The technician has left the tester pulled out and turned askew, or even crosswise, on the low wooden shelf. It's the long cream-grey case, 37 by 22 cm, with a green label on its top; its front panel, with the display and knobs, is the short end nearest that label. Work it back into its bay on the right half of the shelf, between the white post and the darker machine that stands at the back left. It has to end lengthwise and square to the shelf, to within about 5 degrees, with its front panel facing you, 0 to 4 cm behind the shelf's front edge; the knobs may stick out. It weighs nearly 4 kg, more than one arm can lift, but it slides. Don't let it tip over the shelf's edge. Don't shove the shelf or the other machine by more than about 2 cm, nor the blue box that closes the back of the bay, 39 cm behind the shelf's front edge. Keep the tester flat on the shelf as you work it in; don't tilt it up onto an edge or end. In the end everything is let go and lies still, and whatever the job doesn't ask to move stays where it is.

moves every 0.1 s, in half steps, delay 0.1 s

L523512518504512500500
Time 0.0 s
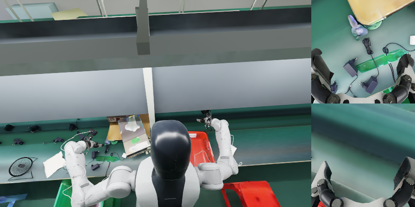C551 R611773422463561570589503545121e620741296 L364765356524583550592497460121e385725257

L543524536508526501500
L542522531506522498500e489484517
L540522531504520496500e486480519
L543530534504526500500
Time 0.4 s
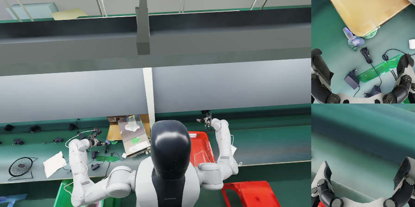C551 R611773422463561570589503545121e620741296 L371769362532581550585499447121e384723260

L540526529504522500500
L536524525504524500500e466424529
L545530534506528498500e470424548
L532530521502522502500
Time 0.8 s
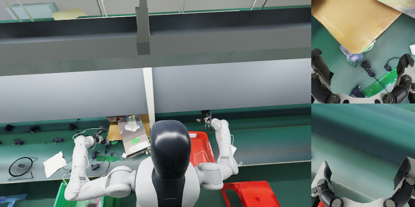C551 R611773422463561570589503545121e620741296 L380773370542577548574502433121e379714266

L534528525502520500500
L545524538506526496500e495472566
L536518531504522498500e497476558
L535520533506524500500
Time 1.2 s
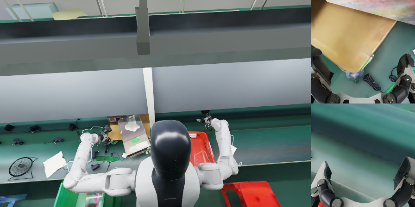C551 R611773422463561570589503545121e620741296 L388779376550575543562503422121e377707276

L537520535506524498500
L537518535506520496500
L518508522504512500500
L517506517502508500500
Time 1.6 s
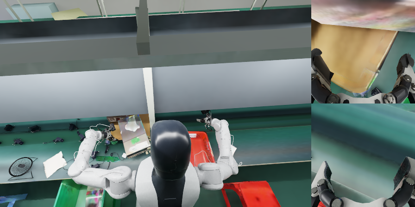C551 R611773422463561570589503545121e620741296 L395783382557573538550506414121e378706287

L517510515502510498500
L521510516502512498500
L513510513502508500500
L513506513502506498500
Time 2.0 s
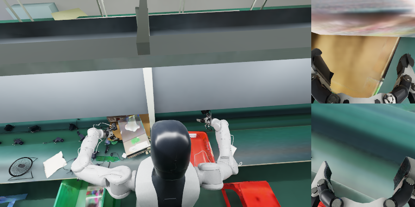C551 R611773422463561570589503545121e620741296 L398784385560572535544508410121e380707293

L511506509
L509504507500504500500
L507504507502506500500
L507506509
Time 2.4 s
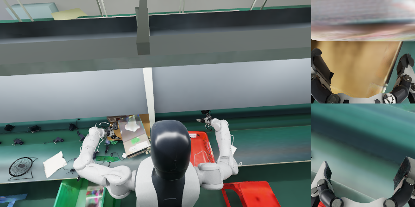C551 R611773422463561570589503545121e620741296 L400785387562571534540509409121e381708296

L507506507500504498500e506492521
L506504504e505488516
hold
hold
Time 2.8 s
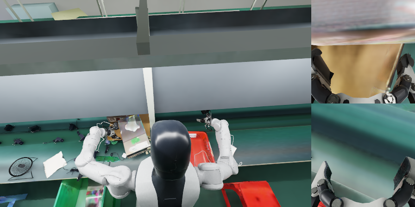C551 R611773422463561570589503545121e620741296 L401786388563571533538508408121e382707299

hold
hold
L506498502500496500500
L512498505500492500500
L514498501
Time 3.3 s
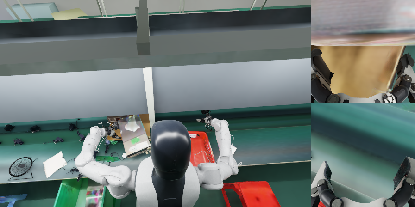C551 R611773422463561570589503545121e620741296 L402786389562570534540509409121e382707299

L510498499500498500500
L508496501500496500500
L506496500e494484498
L508496501e496482502
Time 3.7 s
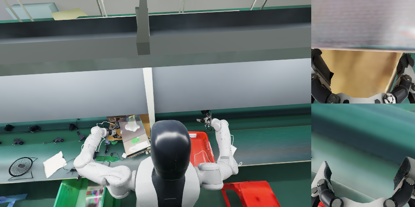C551 R611773422463561570589503545121e620741296 L404785389561570536543508410121e381706297

L508496501500500502500
L508496503
L512494503
L515494507500504500500
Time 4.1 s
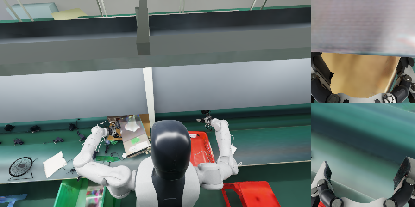C551 R611773422463561570589503545121e620741296 L405785389560571537544509411121e381704298

L519496510500508498500
L525496512502510498500
L527494510502508498500e508492523
L527494508500508496500e508488525
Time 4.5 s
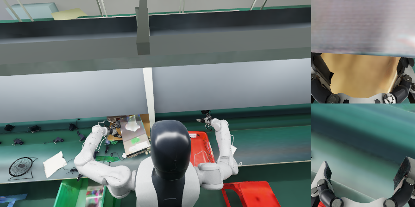C551 R611773422463561570589503545121e620741296 L406785391561571535541510409121e382704300

L525496508498510498500
L527496510500510498500
L529496510500510496500
L527496508500510496500
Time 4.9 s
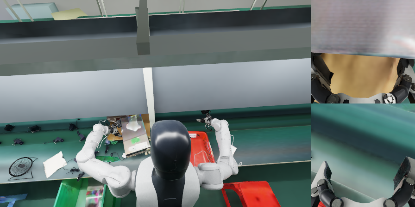C551 R611773422463561570589503545121e620741296 L408785393562571532537510407121e384703303

L529496508500510498500
L529496508500508498500
L530496506500508496500e512488525
L526496504498508496500e512484525
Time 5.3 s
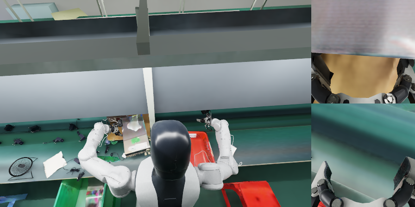C551 R611773422463561570589503545121e620741296 L410785394563572530533510406121e385703306

L526496506498508498500
L527496508500508498500
L526496506500506498500
L522496502
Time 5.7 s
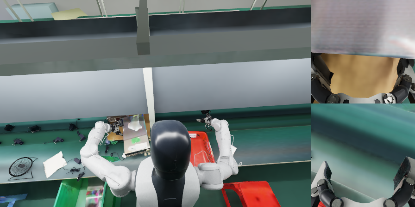C551 R611773422463561570589503545121e620741296 L412784395564572527530509405121e387702310

L520496502
L520496502
L520496502
L520496502
L520496500
L520496500
L520496502
L520496502
L520496500
L520496500
L520496502
L520496502
L524496502500506496500
L528496502500506496500
L530496504500508496500
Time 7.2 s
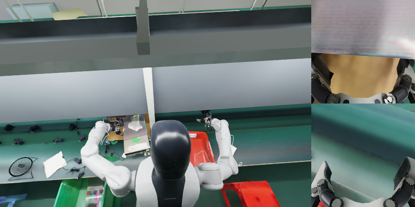C551 R611773422463561570589503545121e620741296 L412784396564572526528510405121e388702311

L532496505500508496500
L536496505498508496500
L536496503498508496500e514488523
L536496503500510496500e516484525
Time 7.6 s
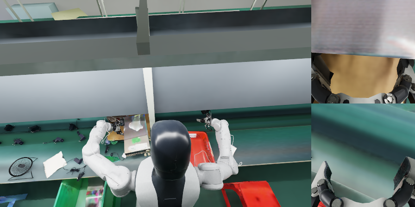C551 R611773422463561570589503545121e620741296 L415784396565572524525509404121e389702313

L536496503500510498500
L532496505500508498500
L532496505500508496500
L534496505498510496500
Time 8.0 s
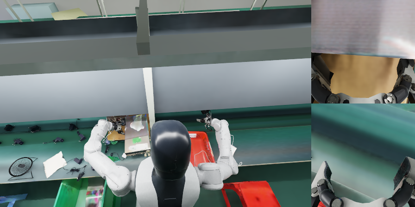C551 R611773422463561570589503545121e620741296 L417784397566572522521510403121e391700316

L534496505498510496500
L532496505500508498500
L530496504500508498500e520488524
L528496504500508496500e522488526
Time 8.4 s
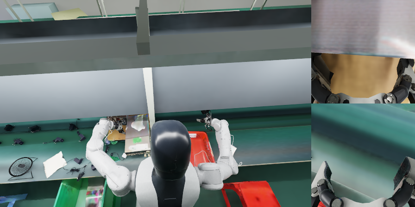C551 R611773422463561570589503545121e620741296 L420784398567572519517510402121e394701319

L528498504498508498500
L526498506498508498500
L524496504500508498500
L520498502
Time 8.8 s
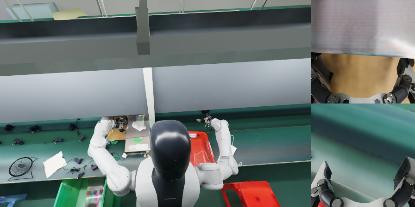C551 R611773422463561570589503545121e620741296 L422784400568572516513509401121e397700322

L516498499
L516498499
L516498499
L516498499
L516498499
L516498499
L516498499
L516498499
L516498499
L516498499
L516498499
L516498499
L494500494
L473502490498502496500
L460502477495492490500
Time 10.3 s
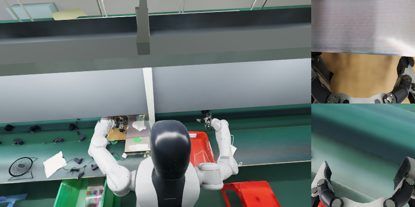C551 R611773422463561570589503545121e620741296 L422783399570570515512509401121e397700322

L453504464493484485500
L460498449490478479500
L469492441488476473500
L475490440486476471500e460488451
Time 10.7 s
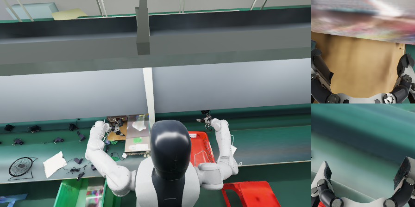C551 R611773422463561570589503545121e620741296 L414782392576562520524502403121e392701317

L479492440486476473500e464488453
L483494436486478475500
L485490437488476473500
L491492433486476471500
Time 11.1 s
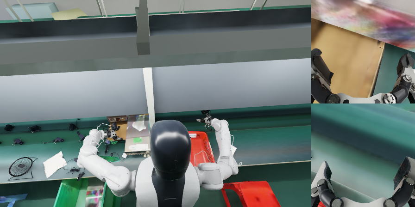C551 R611773422463561570589503545121e620741296 L410779381583547530540488409121e384699306

L493492433486476471500
L497492434486476473500
L499494432486476473500
L502494430486476471500
